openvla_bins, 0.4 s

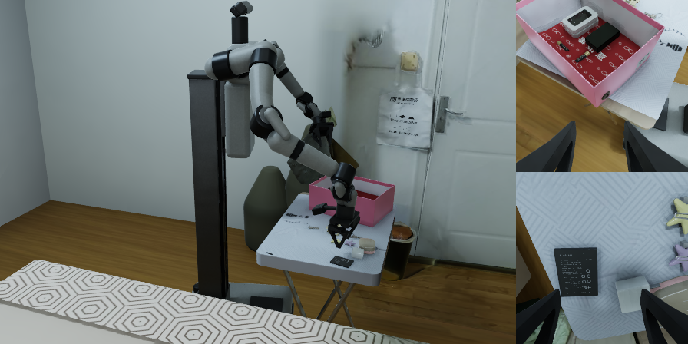R 278 223 1633, -1 92 39, 52 -33 79, 66. L 294 -124 2180, 14 85 -51, -98 6 -16, 39. Base. Camera 837, 0 -94 -34

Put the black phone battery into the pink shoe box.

129 127 124 127 129 128 191 128 128 128 128 128 128 115 128 128 128
